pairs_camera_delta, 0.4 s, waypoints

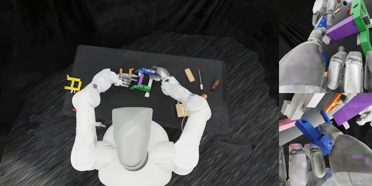R 80 -154 1322, -72 -5 69, -32 91 -27, 9, tips -39 -86 194, -40 -102 194, -24 -78 98, -3 -82 92, 18 -87 80. L -28 -103 1291, 100 9 -2, -2 36 93, 56, tips -51 61 200, -51 129 200, -25 75 101, -5 78 96, 15 80 86. Camera 1288, -1 -30 -96

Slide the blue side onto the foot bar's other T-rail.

R: position x=+0 y=+1 z=+7 rotation rx=-0.4 ry=-0.1 rz=+0.0 grip=-9 thumb thumb_x=+0 thumb_y=+0 thumb_z=+0 ring ring_x=+0 ring_y=+0 ring_z=+0 | L: position x=-1 y=+0 z=+0 rotation rx=+0.1 ry=+0.0 rz=+0.0 grip=-1 index index_x=+0 index_y=+0 index_z=+0 little little_x=+0 little_y=+0 little_z=+0
